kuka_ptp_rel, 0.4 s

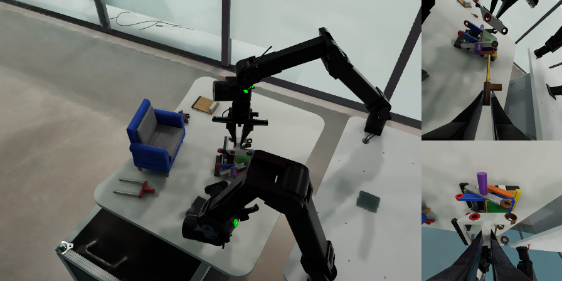R joints 32 134 117 -67 -21 103, 362 24 122, -15 34 -93, -92 -39 0, 14. L joints 10 112 48 -38 61 66, 272 197 76, 4 -88 -48, -77 -33 54, 14. Camera 58 757 1024, 32 -58 -75, -88 -48 0

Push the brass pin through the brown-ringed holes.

R: PTP_REL {A1 0.03, A2 0.08, A3 0.04, A4 0.04, A5 0.00, A6 0.03}
R: GRIP(0.0)
L: PTP_REL {A1 -1.91, A2 -0.81, A3 -2.19, A4 4.04, A5 0.77, A6 -4.77}
L: GRIP(0.0)
